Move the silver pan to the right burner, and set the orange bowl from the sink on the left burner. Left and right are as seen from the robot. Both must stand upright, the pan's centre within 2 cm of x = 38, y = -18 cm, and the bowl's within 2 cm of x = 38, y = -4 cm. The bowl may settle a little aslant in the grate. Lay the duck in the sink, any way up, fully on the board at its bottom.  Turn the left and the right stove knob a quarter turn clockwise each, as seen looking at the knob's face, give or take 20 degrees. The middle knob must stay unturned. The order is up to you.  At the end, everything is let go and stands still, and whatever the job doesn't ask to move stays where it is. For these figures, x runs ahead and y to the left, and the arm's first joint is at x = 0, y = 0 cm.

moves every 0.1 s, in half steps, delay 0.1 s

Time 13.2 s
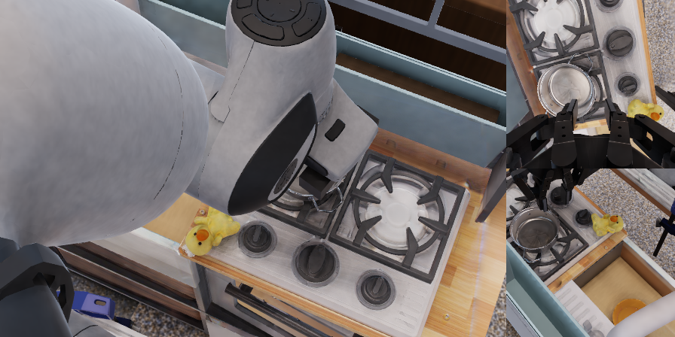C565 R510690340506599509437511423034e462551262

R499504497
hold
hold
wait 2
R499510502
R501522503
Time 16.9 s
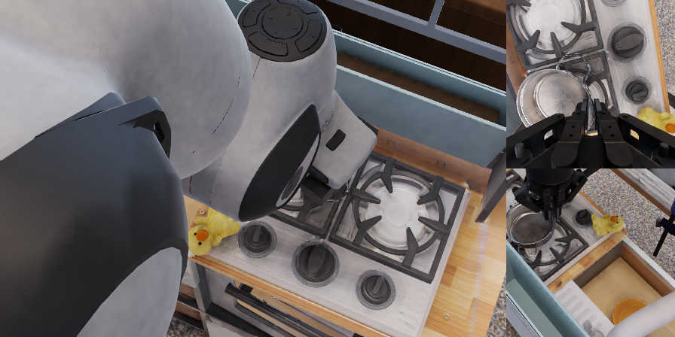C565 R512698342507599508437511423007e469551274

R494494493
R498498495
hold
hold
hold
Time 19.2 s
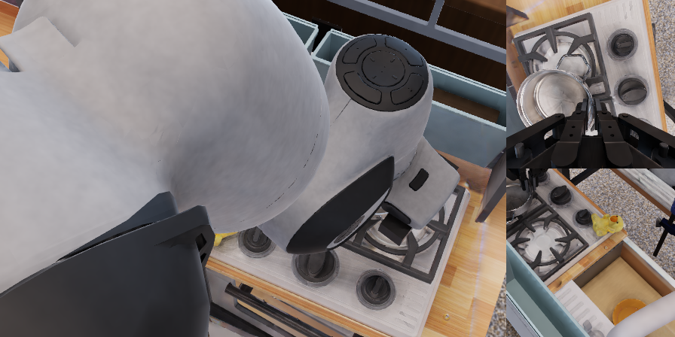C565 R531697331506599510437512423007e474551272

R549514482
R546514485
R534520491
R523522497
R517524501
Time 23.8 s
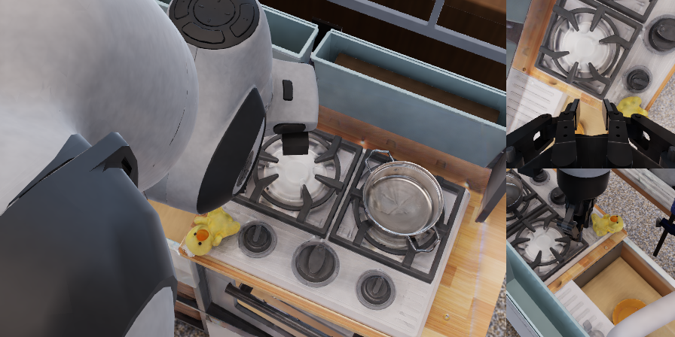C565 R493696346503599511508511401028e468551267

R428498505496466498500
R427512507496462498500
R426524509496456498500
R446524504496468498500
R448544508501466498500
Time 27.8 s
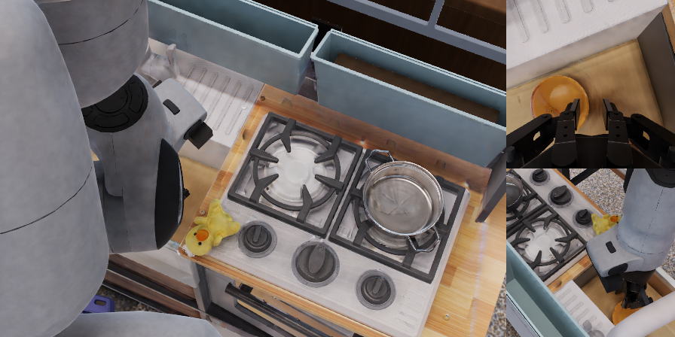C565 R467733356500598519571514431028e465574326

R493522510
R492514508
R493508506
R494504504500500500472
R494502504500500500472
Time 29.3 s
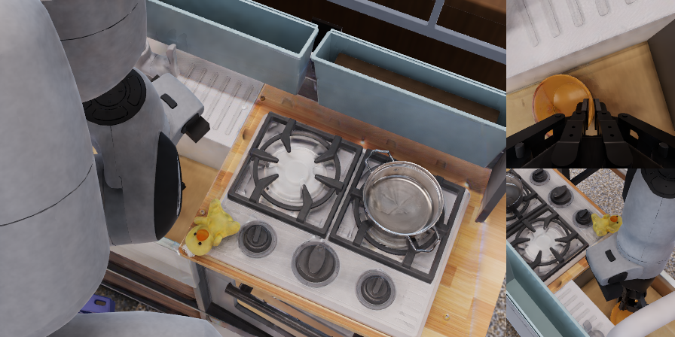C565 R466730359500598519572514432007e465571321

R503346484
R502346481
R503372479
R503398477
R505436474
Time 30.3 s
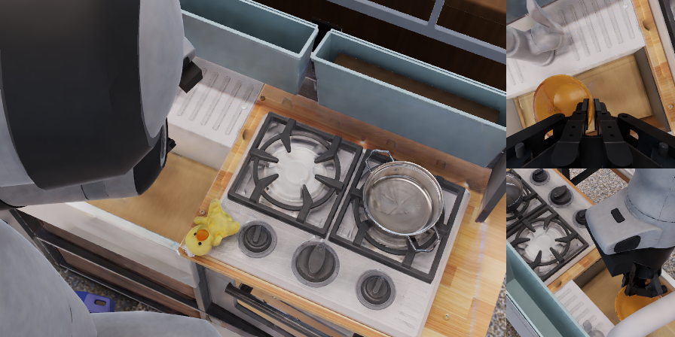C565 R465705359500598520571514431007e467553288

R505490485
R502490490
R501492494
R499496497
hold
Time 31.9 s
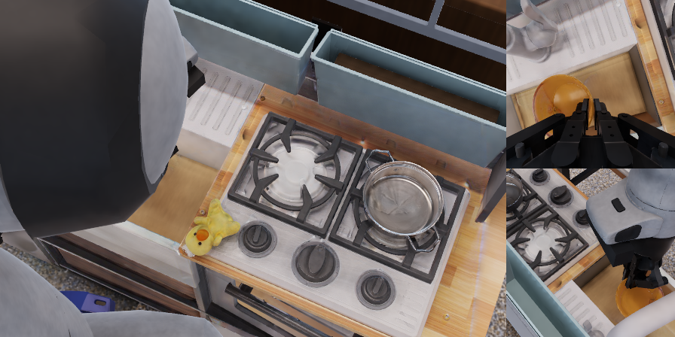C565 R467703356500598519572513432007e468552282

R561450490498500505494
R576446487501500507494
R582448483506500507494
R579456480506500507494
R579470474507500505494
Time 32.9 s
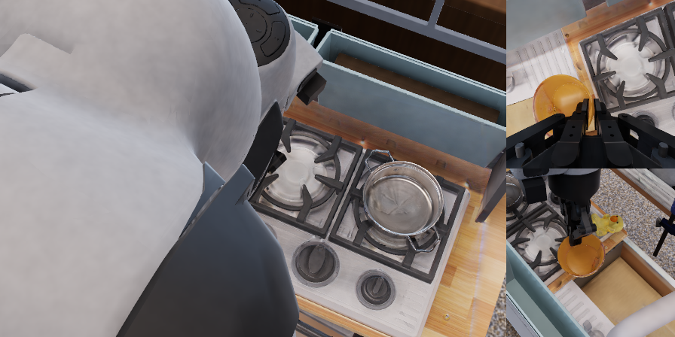C565 R500696349496598521571517432007e478552266

R585488481507500505494
R583488486507500505494
R576488492506498507494
R551488498505498504494
R539498502505498504494
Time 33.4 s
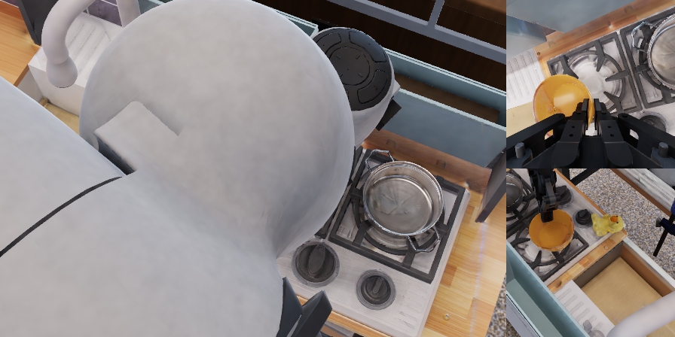C565 R516696344494597523571521432007e483553263

R530506502505500504494
R528512501
R528512501
R523516503
R515518506
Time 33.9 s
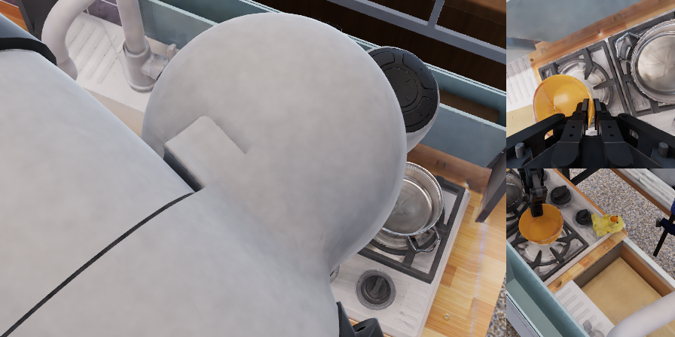C565 R520698343491596526570525433007e487554264

R510518507
R510516507
R511516505
R511518505
R511514505
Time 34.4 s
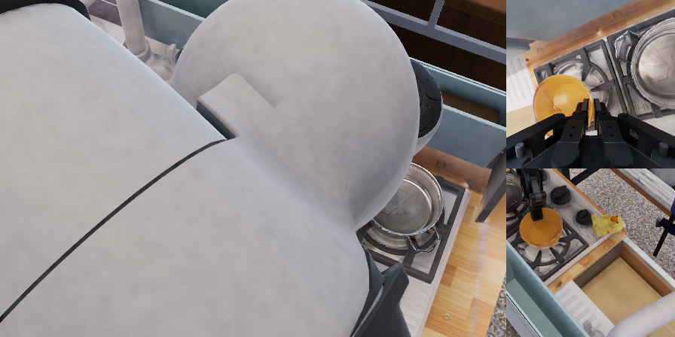C565 R520701343490596525570525433007e489554268

R509508504
R509502504
R509498504
R509498504
R509498504
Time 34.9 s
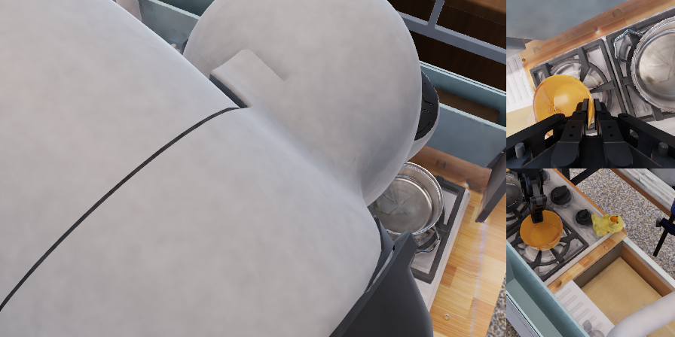C565 R521702344491596525570524433007e490554271

R507498503
R504500502
hold
hold
hold
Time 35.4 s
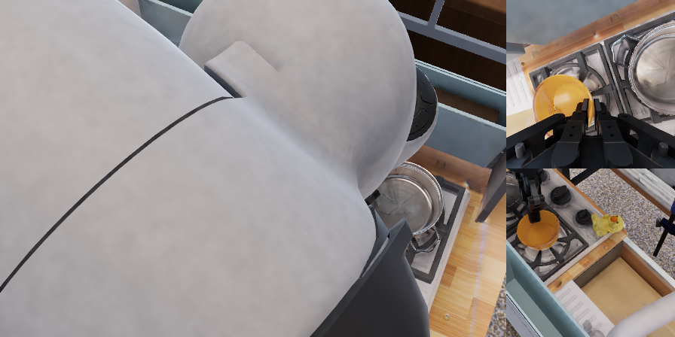C565 R521702344492596525570523433007e490554271

hold
hold
R500498500502500501518
R500498500502500501518
R500498500502500501516
R498498499502500501507
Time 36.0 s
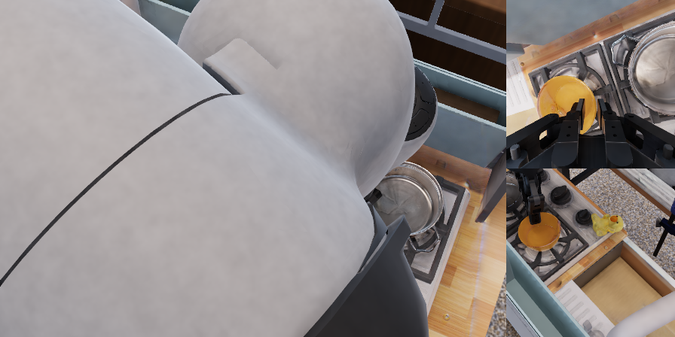C565 R522702344492596525570523433025e489554271

R499486497
R500474496
R481458487495500502534
R458450475487500505534
R429460467479502504531
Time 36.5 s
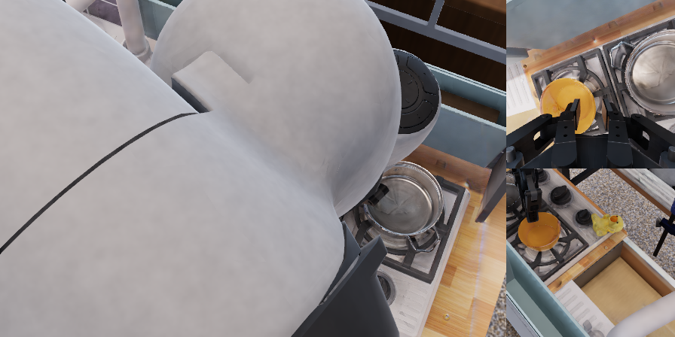C565 R521698344493597524571521433037e485553268

R412472461472504503522
R403484457469504502513
R401492456470504500505
R406496456470504498500
R418498457475506498500
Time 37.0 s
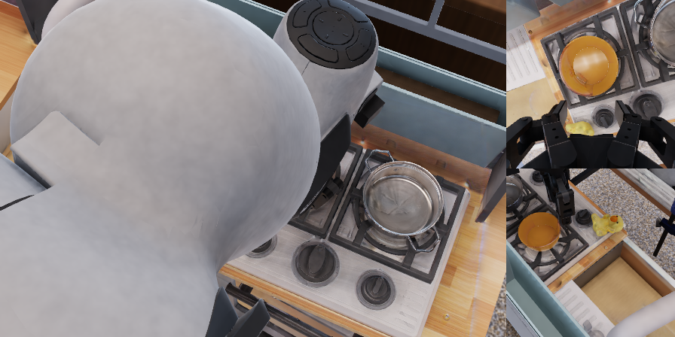C565 R505695339492599506571510431059e477552261

R438498462479506497500
R452500466482504496500
R462500468482504496500
R467502470482504496500
R472502475482504496500
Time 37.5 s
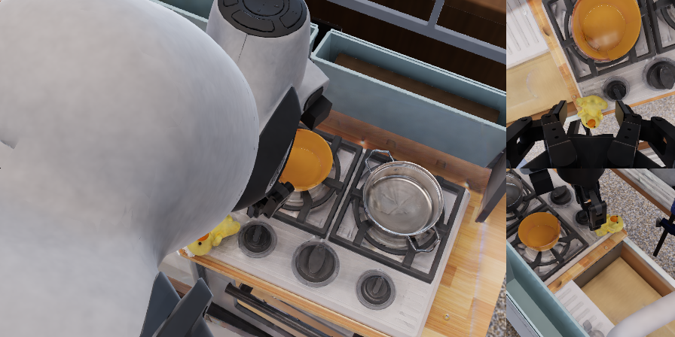C565 R494696335492600496570503429059e473552259

R475502478485502495500
R478502481486502496500
R479504482485502495500
R481506483485502495500
R483508484483502495500
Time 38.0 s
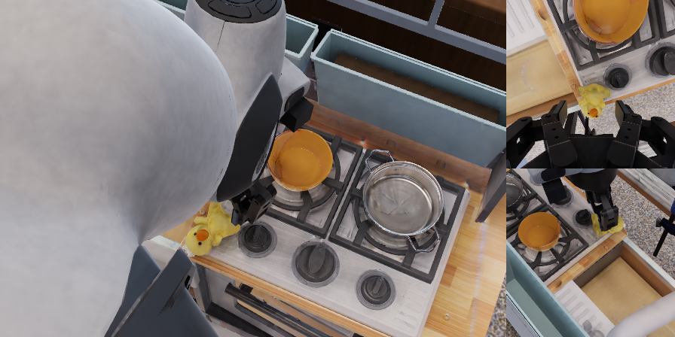C565 R490696333492599490570498429059e473551260

R488508488485502495500
R495506491488502497500
R501504494491502496500
R502502495491504496500
R503500497493504497500
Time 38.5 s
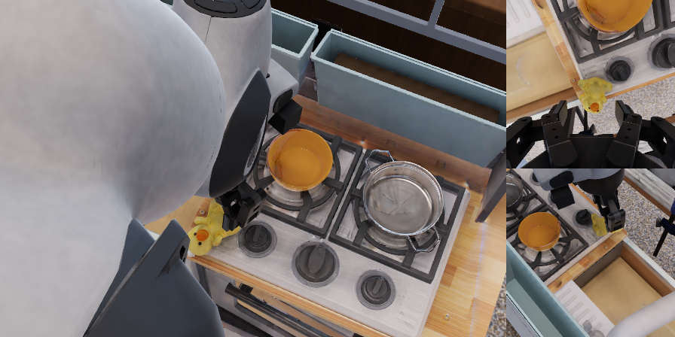C565 R488697332493599487570496429059e473551261

R503500497493504497500
R503500499493502497500
R503500499495500498500
hold
hold
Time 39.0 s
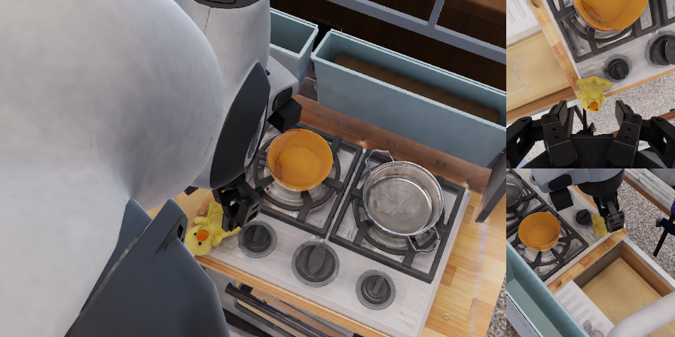C565 R488697331493598484569493428059e472551262

hold
hold
hold
hold
R499512497
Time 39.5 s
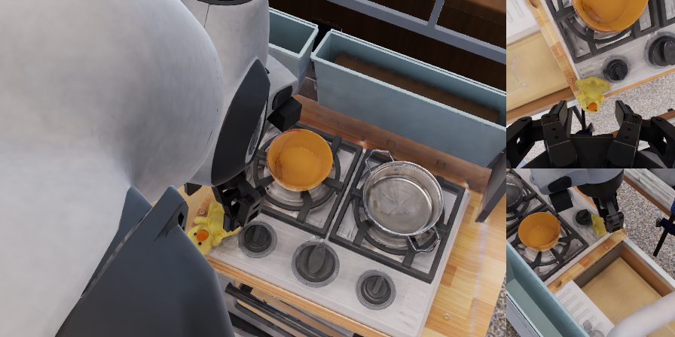C565 R489697331494598483569492428059e473551264

R498524495500502500500
R497546492501504498500
R497564492503506499500
R495568491503506499500
R495562491502506501500
R494550493502506501500
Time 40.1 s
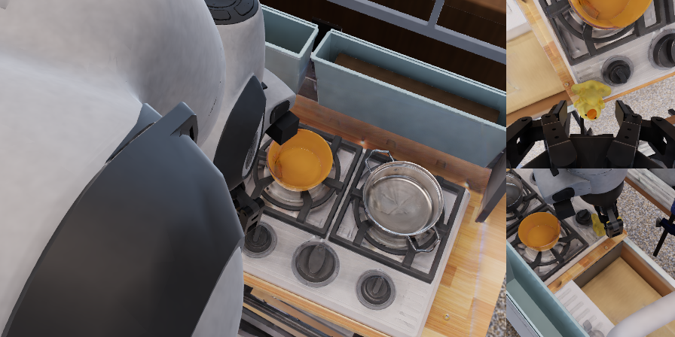C565 R489705330495598482568490428059e473551272

R495540496504506502500
R496532498505504502500
R498528499505504502500
R500520500505502502500
R502514501505502502500
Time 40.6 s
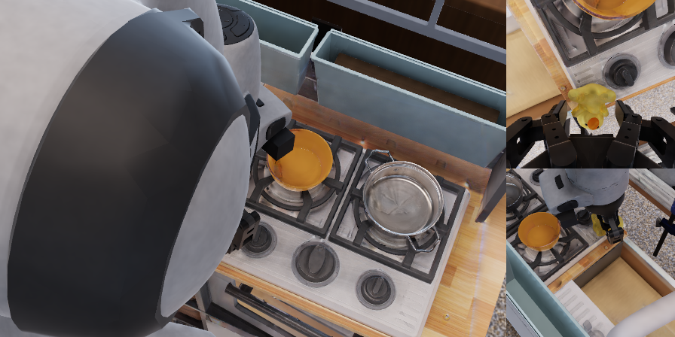C565 R488710329495598481567489426059e473552281

R501510503507500503460
R503508503508500501460
R503506503508500501460
R501506503505500502460
R498506499505500502460
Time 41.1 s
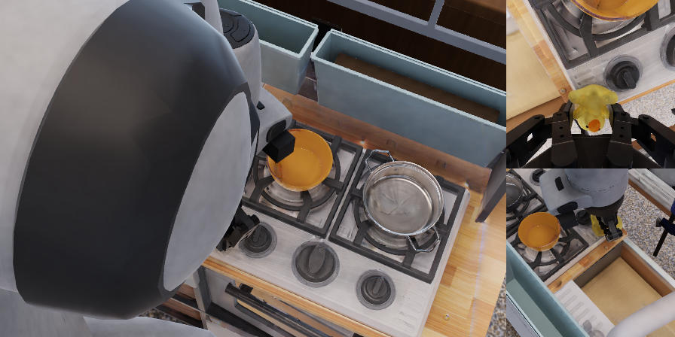C565 R488711329495598482567490426038e473552283

R499504497504500502462
R497502497502500501463
R497502497500500500463
R497490497
R497478497
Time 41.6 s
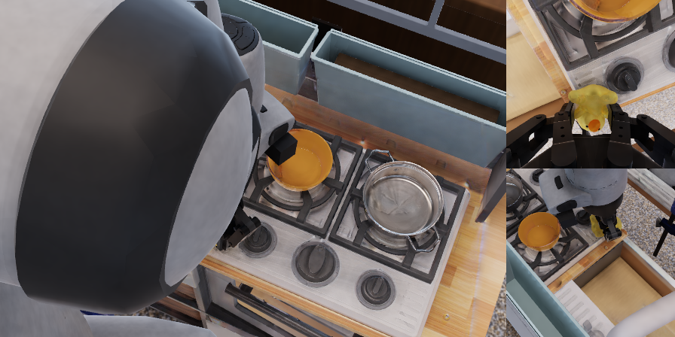C565 R488712329494598484567492426037e474552281

R497456497
R498434495
R500428496
R502430496
R504446495
R504464491
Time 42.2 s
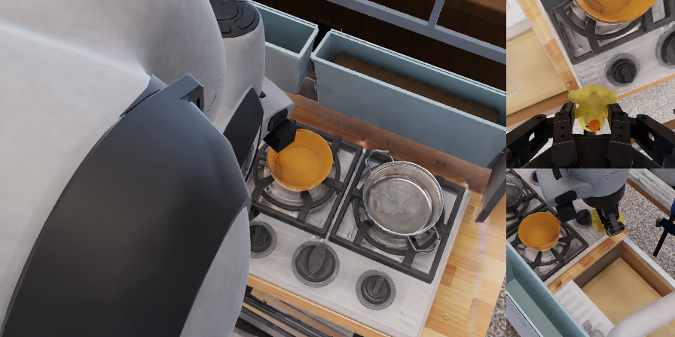C565 R487704331493598484568493427037e473551272

R506476487
R505484485
R506486485495502496490
R507486488497502497490
R506486492
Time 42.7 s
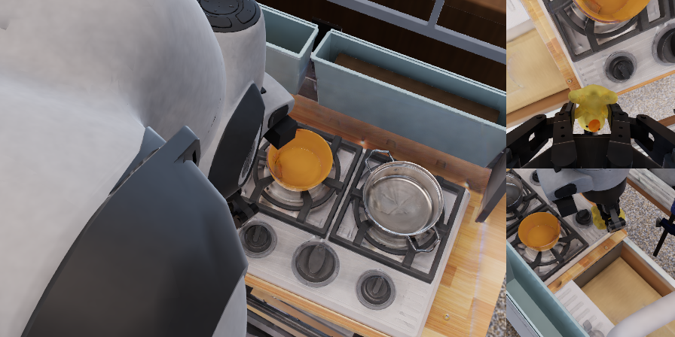C565 R488702329493598484567493427037e473551268

R502488495
R499492497
hold
hold
hold
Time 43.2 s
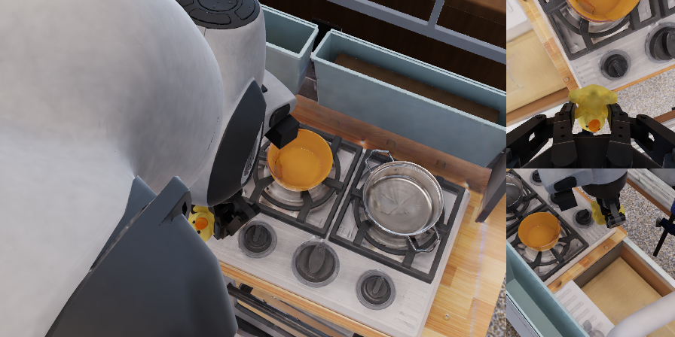C565 R488700329494599484567492426037e473551264

R502504501
R502504501
R502504501
R502504501
R502504501
R502504501
R502504501
R493504510500498500490
R484502521503494499490
R464502543505488498490
R443500565509482500490
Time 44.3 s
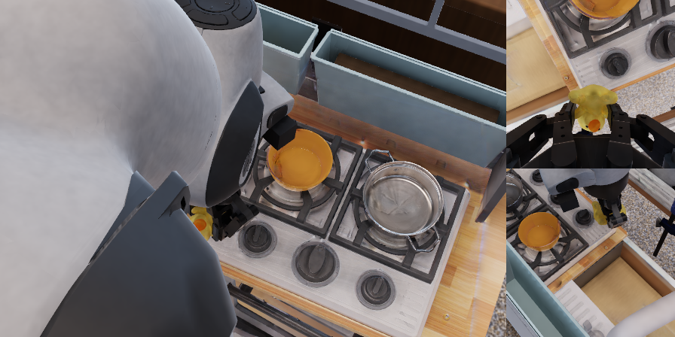C565 R487701329495599484569492428037e472551265

R447502560509484500490
R442512566508484501490
R441522570511482500490
R436528577511478500490
R440550572511474500490
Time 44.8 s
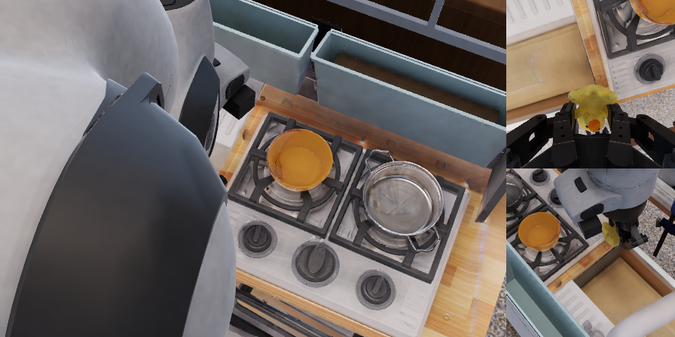C565 R476702339497599490577496436037e471551273

R447568566511472500490
R456584559512470499490
R467596549510472498490
R477604542509472495490
R483604538509476495490
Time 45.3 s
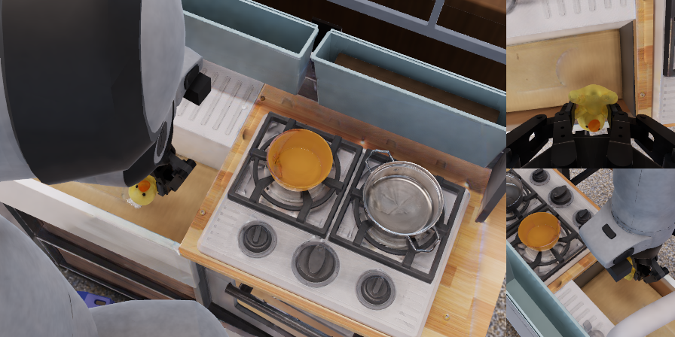C565 R467714347498600497587500450037e466555293

R493578532506484496490
R501570527503490497490
R506560527503492497490
R506554527505494498490
R505546524504496500490
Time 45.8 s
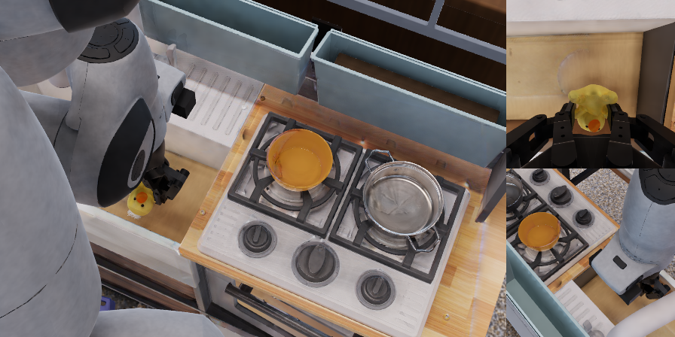C565 R465726349500600498591499458036e463563311

R504542521
R506536520
R506530520
R506526520
R507524518
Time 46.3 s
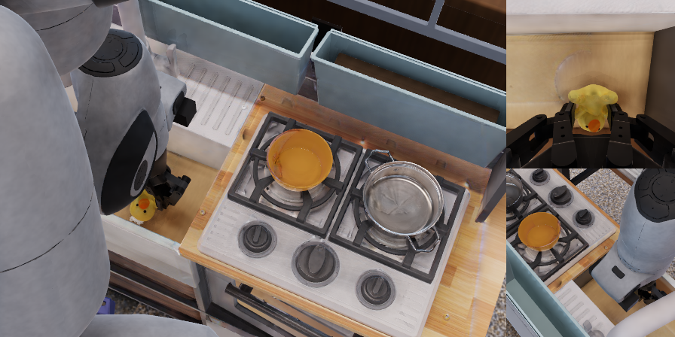C565 R465732349499600497591499458036e464568319

R507524518505498498490
R507522518505498498490
R505516518
R505512518
R505506518
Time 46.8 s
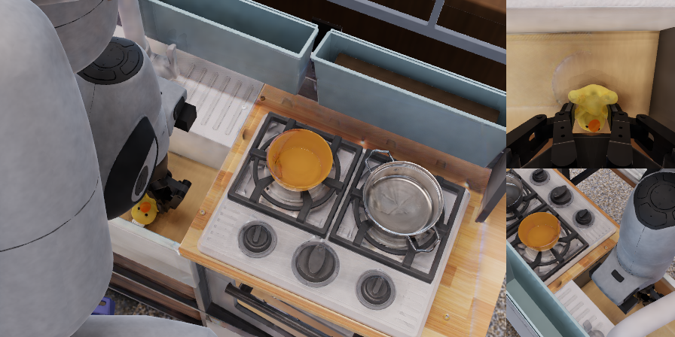C565 R465735349500600497591499458036e464570322

R507504518
R507502518
R508502517
R507502514
R505502509
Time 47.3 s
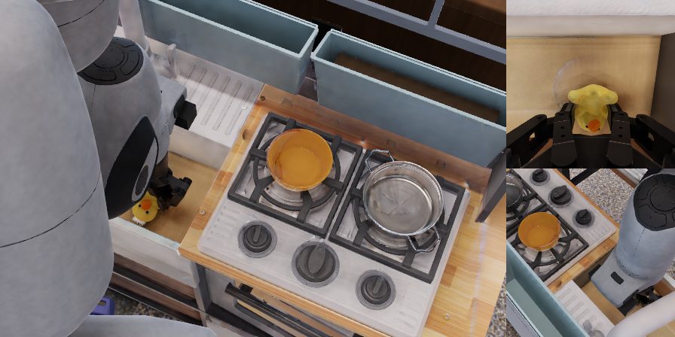C565 R465736351500600499591500459036e464571323

R503502503
hold
hold
hold
hold
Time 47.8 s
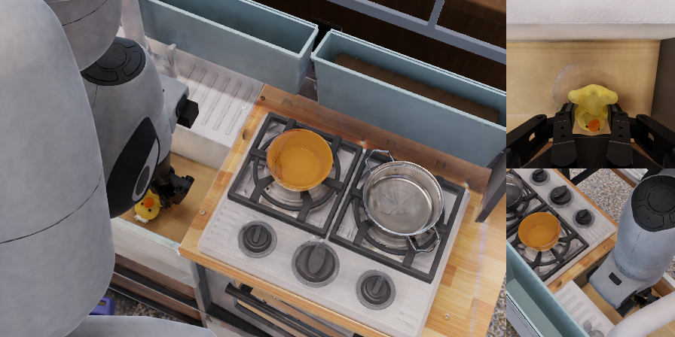C565 R466736352500600500591500459036e465572324

hold
R500498500500500500522
R500498500500500500522
R500498500500500500522
R500498500500500500515
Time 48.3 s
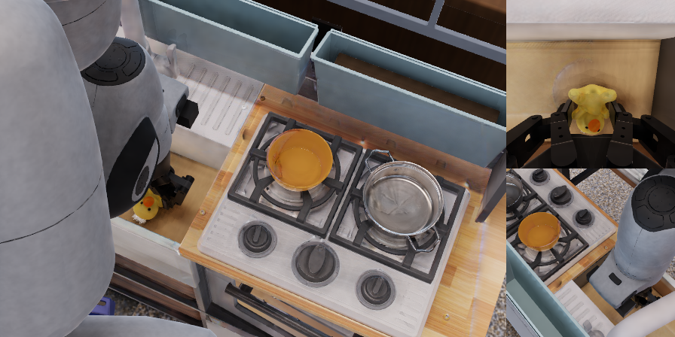C565 R466736352500600500591500459052e465572324

R500484500500500500506
R500472500
R501440498
R504410495
R516376479497496503500
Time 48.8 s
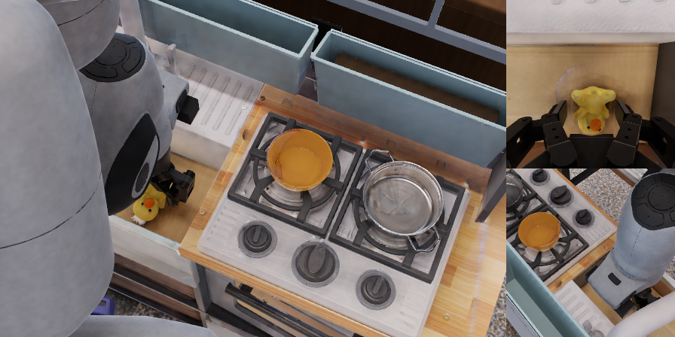C565 R466733353501600501591500459059e465568318

R523352467494492504500
R537342451493488506500
R545340437493488506500
R549370423494492508466
R553402419495492507466
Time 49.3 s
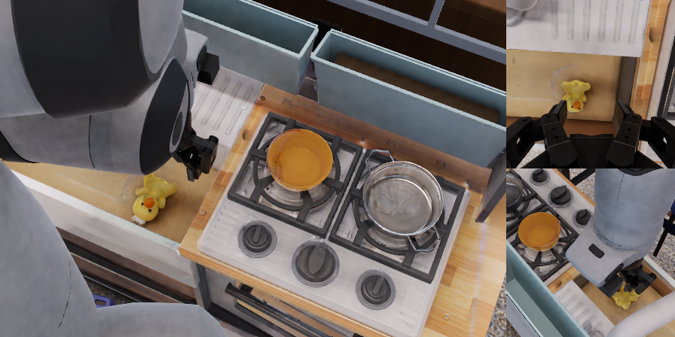C565 R476709351500600497594499466054e467555293

R557430416495492507470
R538458434496494505479
R543476436496494505488
R551486435494492504500
R565492428492490503500
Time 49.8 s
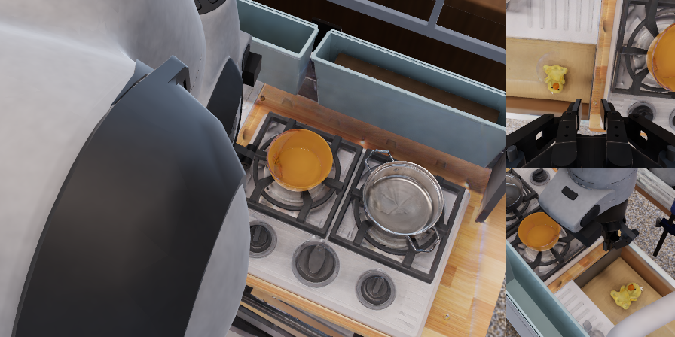C565 R487701342497600497595502468024e473551272

R548494440495492502500
R548496440495492502500
R543496442494492504500
R543498442494492504500
R533498449494494504500
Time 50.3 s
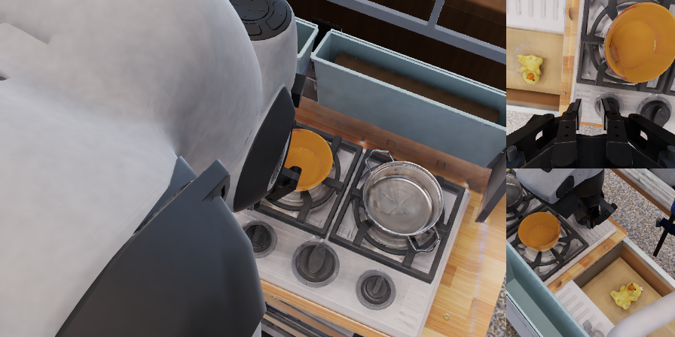C565 R499701334496600495596502472024e475551268

R520508459495494502500
R506518466495494502500
R500524470495496502500
R499526473
R496528479
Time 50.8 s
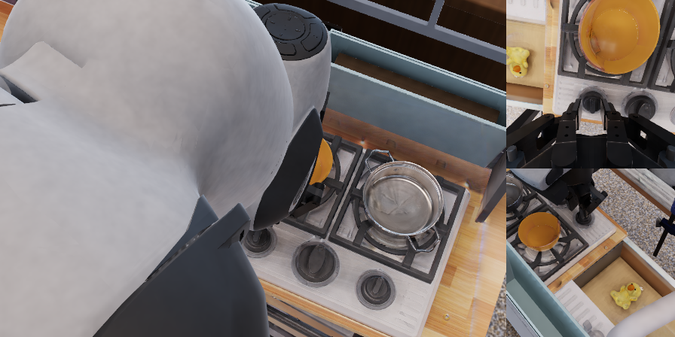C565 R503703330495600493596503473024e476551268

R495528482
R491528485
R489528486
R486528487
R485524489
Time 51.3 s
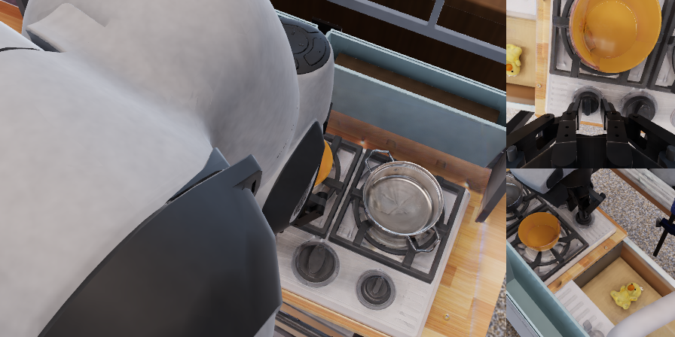C565 R504706329496600493596502474024e477552273

R487518490
R487514490
R487510490
R488508493
R488506493
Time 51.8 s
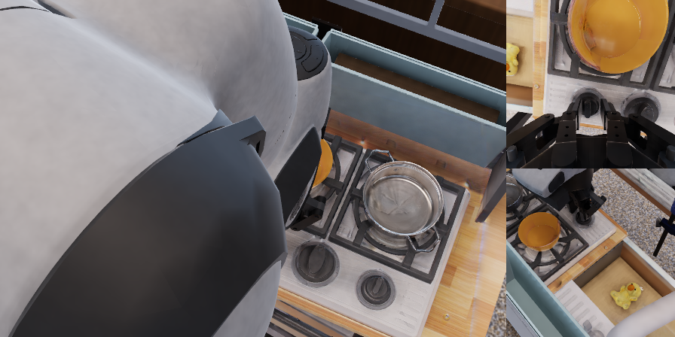C565 R504708329496600492597502474024e477552276

R488506493
R492504494
R495502496
R498500499
hold
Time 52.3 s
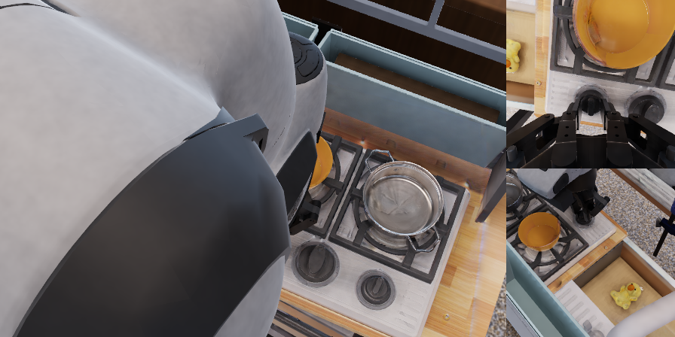C565 R502708328495600492597503474024e478552276

hold
hold
R499500502501500498476
R499500502501500498476
R500500500500500500480
R498500499500500500489
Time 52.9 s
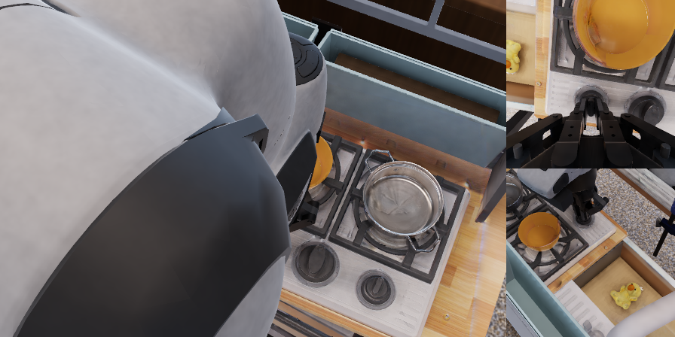C565 R502708328495600493597503474008e478552276

R498500499500500500492
R498500499500500500492
R498500499500500500492
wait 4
R498500499498512499492
R498500499499526497492
R498500499497548497492
R500500500496566494492
